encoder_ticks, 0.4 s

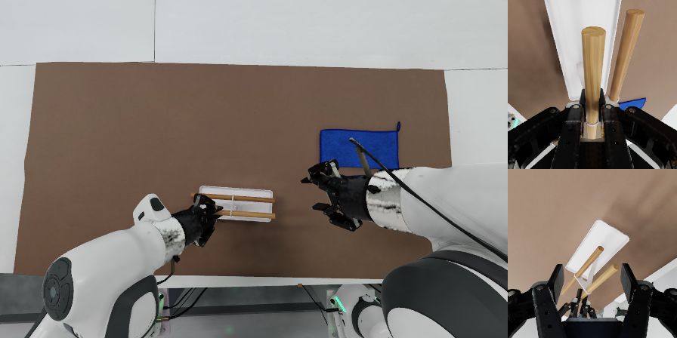R joints 6 -19 14 -126 28 114 73, 429 -153 290, 2 38 -92, -89 -42 -19, 65. L joints -5 -27 -40 -145 -48 139 -90, 373 75 187, 17 -42 -89, 98 -5 21, 16. Camera 444 -19 752, 9 -1 -100, 1 -100 1
2117,1827,2203,614,2364,3350,2879,65,1990,1740,1597,398,1500,3635,1029,16

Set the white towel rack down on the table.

2134,1801,2248,541,2430,3460,2980,64,2077,1807,1466,484,1571,3702,818,0
